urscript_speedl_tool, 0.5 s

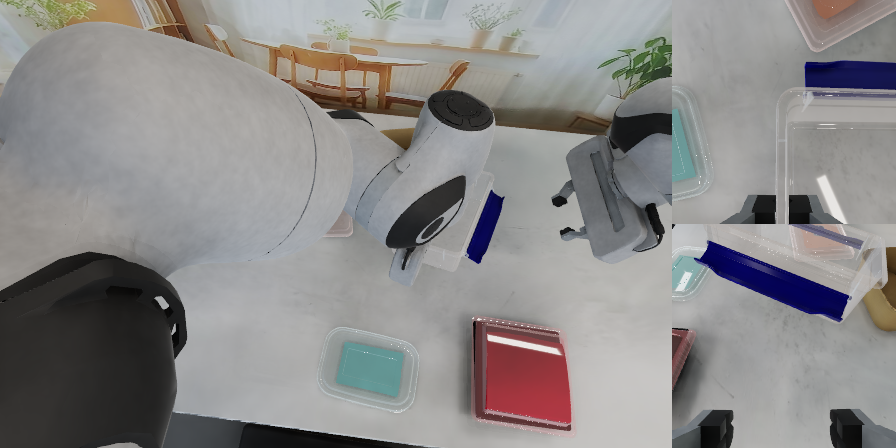R 385 609 363, -49 87 1, 4 1 100, 52. L 140 607 314, 3 100 -3, 44 2 90, 7. Camera 768, 1 87 49, 100 -1 0

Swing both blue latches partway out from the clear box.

speedl(in_tool([-0.023, 0.025, -0.002, 0.00, -0.28, 0.00]), a=5) # right
rq_move(77) # right
speedl(in_tool([-0.021, -0.013, 0.091, 0.00, 0.03, -0.29]), a=5) # left
rq_move(255) # left
